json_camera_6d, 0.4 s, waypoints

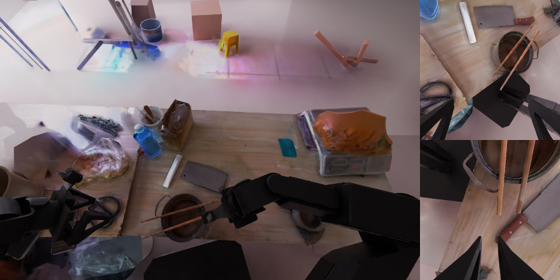R 63 220 537, -17 53 83, -36 -82 44, 20. L -293 182 450, 50 23 84, 78 31 -55, 92. Base. Camera 745, 1 -47 -88
{"right": {"position": [0.063, 0.220, 0.537], "rotation": [-0.916, 0.231, -0.327, -0.365, -0.819, 0.443], "gripper": 0.020}, "left": {"position": [-0.293, 0.182, 0.450], "rotation": [0.388, -0.921, 0.027, 0.776, 0.311, -0.549], "gripper": 0.092}, "base": [0.000, 0.000, 0.000]}

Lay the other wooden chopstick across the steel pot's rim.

{"right": {"position": [0.081, 0.205, 0.521], "rotation": [-0.918, 0.232, -0.322, -0.359, -0.832, 0.423], "gripper": 0.020}, "left": {"position": [-0.293, 0.182, 0.450], "rotation": [0.387, -0.922, 0.027, 0.776, 0.310, -0.549], "gripper": 0.091}, "base": [0.000, 0.000, -0.002]}
